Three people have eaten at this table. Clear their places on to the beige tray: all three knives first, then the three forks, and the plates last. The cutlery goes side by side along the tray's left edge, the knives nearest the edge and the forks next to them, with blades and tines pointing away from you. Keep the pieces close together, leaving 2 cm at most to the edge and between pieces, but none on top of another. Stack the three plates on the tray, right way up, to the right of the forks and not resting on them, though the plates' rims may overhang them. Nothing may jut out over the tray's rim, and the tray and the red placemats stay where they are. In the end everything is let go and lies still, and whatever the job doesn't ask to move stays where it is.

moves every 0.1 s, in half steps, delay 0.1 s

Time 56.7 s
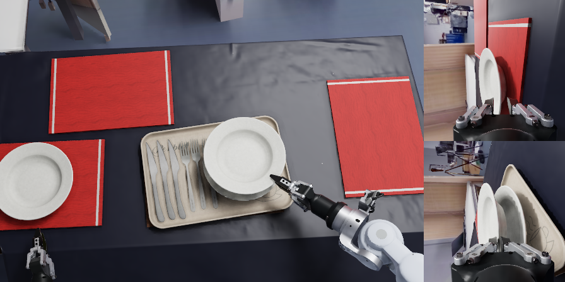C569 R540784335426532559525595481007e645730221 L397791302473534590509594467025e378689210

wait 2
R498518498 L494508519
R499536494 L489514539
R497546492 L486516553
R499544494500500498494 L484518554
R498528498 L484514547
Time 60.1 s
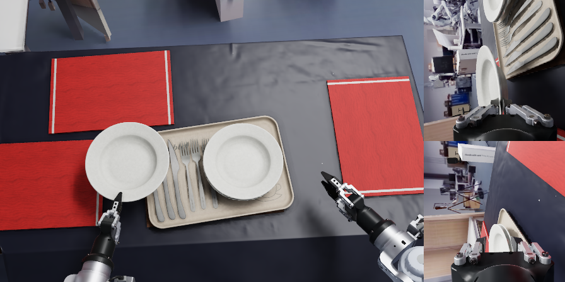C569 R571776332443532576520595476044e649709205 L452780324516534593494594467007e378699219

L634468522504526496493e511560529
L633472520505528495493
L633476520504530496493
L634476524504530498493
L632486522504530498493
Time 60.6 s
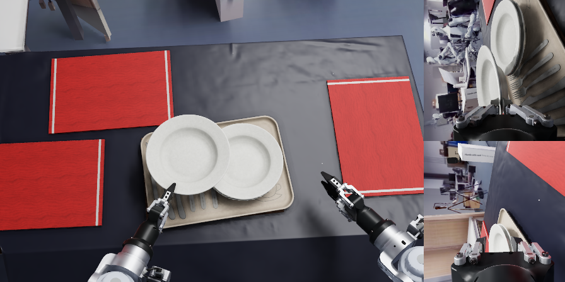C569 R571776332443532576520595476044e649709205 L485775328539533586487594470007e381712229

L632492522504532496493e534568552
L605514516504528498493e532564534
L573528517504522496493
L533530512500510498493
L511518507
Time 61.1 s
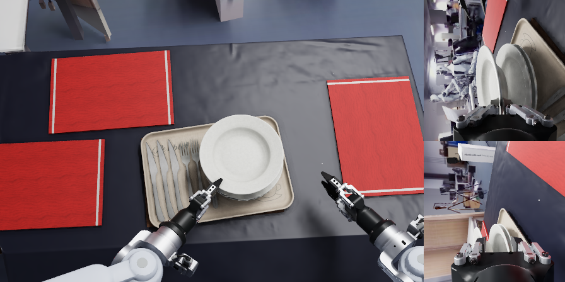C569 R571776332443532576520595476044e649709205 L511779331559531575482595475007e388725240

L504504502
L506498501
L506492501
L506490501
L506492501
L506492501e501508494
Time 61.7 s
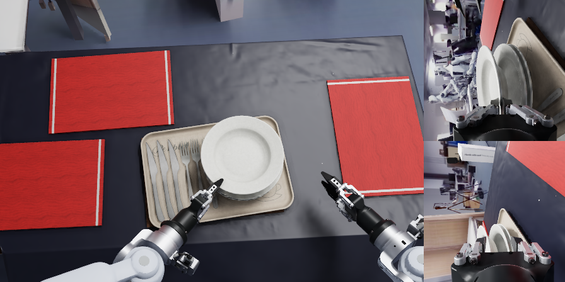C569 R571776332443532576520595476044e649709205 L511781332559531575481595475007e389726241

L504494500
L502496500
hold
hold
hold
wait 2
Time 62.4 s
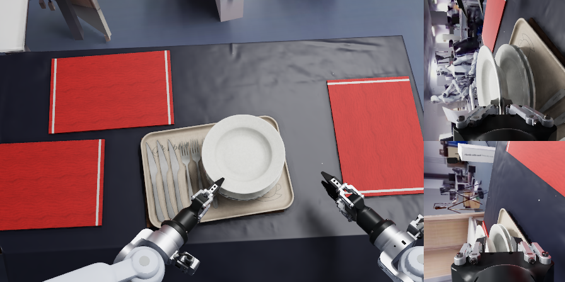C569 R571776332443532576520595476044e649709205 L512780332559530575482595475007e389727241

hold
L500514498500500502493
L502528498498500504493
L500540498496500504493
L496542500496500504493
L496534500
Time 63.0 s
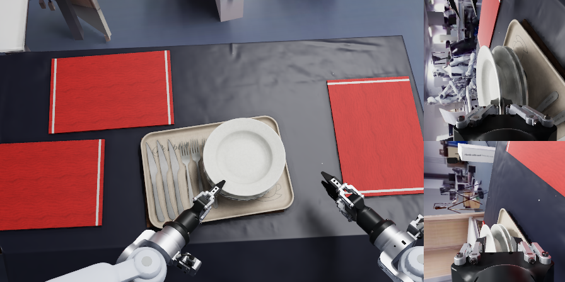C569 R571776332443532576520595476044e649709205 L512785332559533574480594474007e390729241

L500526500e508520487
L500518500e506520485
L498514502
L496504504500498500514
L500498504500500500508
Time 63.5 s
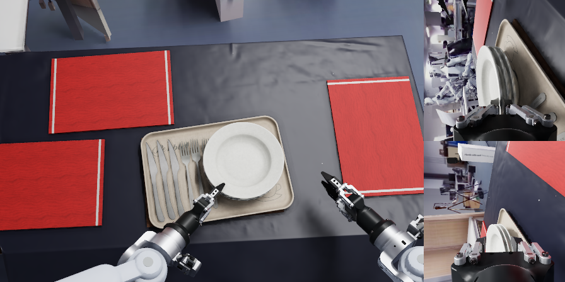C569 R571776332443532576520595476044e649709205 L512790332559533574480594473008e392732240

L498500502500500502505
L498504500
L496506500
L496508500
L496508500
L496508500
L496506500
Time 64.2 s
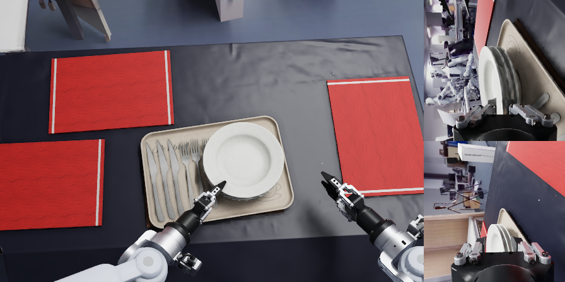C569 R571776332443532576520595476044e649709205 L513789332559533574480594474015e392732240

L496506500
L498504502
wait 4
L493498491
L488494484
L470482460
L457472439
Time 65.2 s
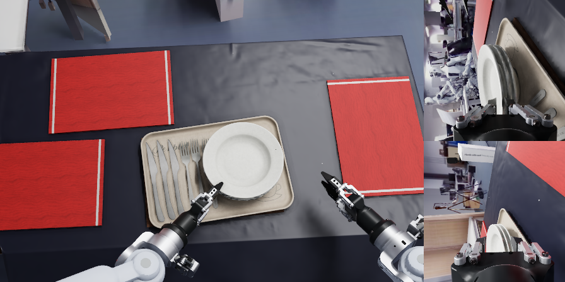C569 R571776332443532576520595476044e649709205 L510788330558533574479594474015e390728237

L436452432498500500530
L427432435498500498530e452400414
L436440446500500498521e465408421
L449464454500502500505
L470482468
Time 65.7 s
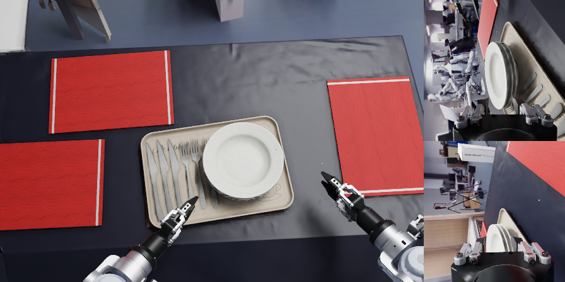C569 R571776332443532576520595476044e649709205 L493776316558534574479594473044e380710221

L482490482
L497494490
L501498494
L504500496
L504500496
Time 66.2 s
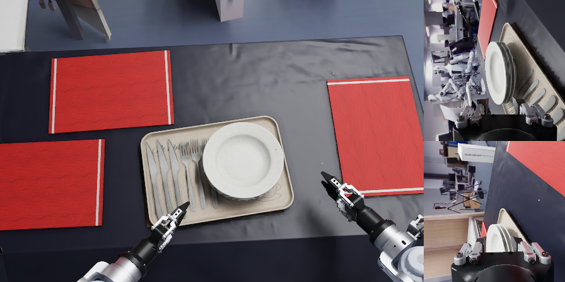C569 R571776332443532576520595476044e649709205 L490775313558534574479594473044e379703217

hold
hold
hold
hold
hold
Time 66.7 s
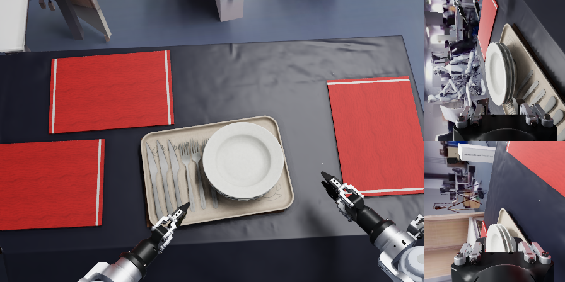C569 R571776332443532576520595476044e649709205 L490775313558534574479594473044e379703217

hold
hold
hold
hold
hold
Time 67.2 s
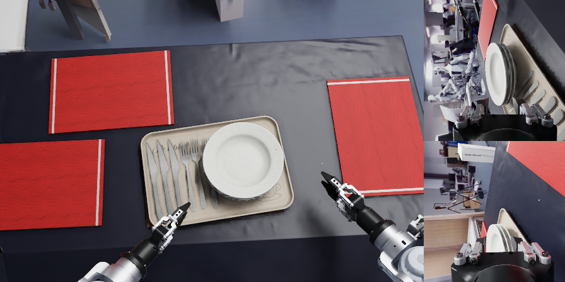C569 R571776332443532576520595476044e649709205 L490775313558534574479594473044e379703217

hold
hold
hold
hold
hold
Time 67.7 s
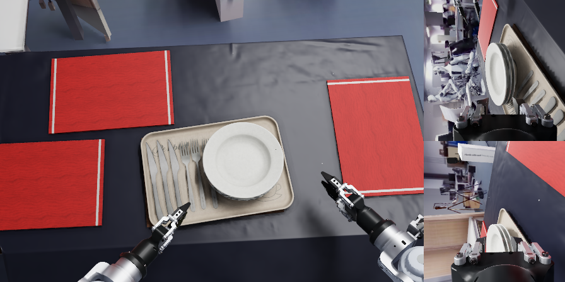C569 R571776332443532576520595476044e649709205 L490775313558534574479594473044e379703217

done
